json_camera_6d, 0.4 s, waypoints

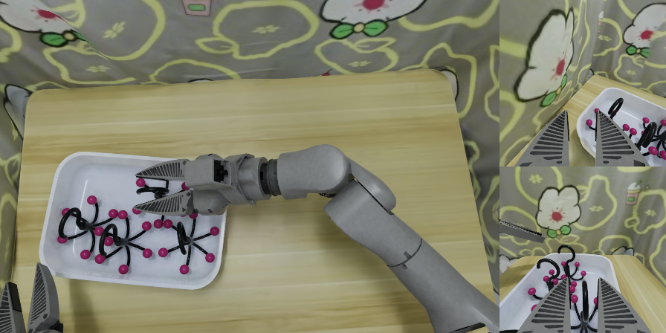R -193 45 650, -92 11 38, -3 -97 23, 49. L -374 193 596, -42 -62 66, 84 -54 4, 50. Camera 777, 0 -23 -97
{"right": {"position": [-0.193, 0.045, 0.650], "rotation": [-0.395, -0.198, -0.897, -0.025, -0.974, 0.226], "gripper": 0.049}, "left": {"position": [-0.374, 0.193, 0.596], "rotation": [-0.333, -0.574, -0.748, 0.844, -0.536, 0.035], "gripper": 0.050}}

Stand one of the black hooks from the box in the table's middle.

{"right": {"position": [-0.197, 0.044, 0.654], "rotation": [-0.391, -0.200, -0.898, -0.018, -0.974, 0.225], "gripper": 0.005}, "left": {"position": [-0.374, 0.193, 0.596], "rotation": [-0.333, -0.575, -0.747, 0.844, -0.536, 0.036], "gripper": 0.051}}
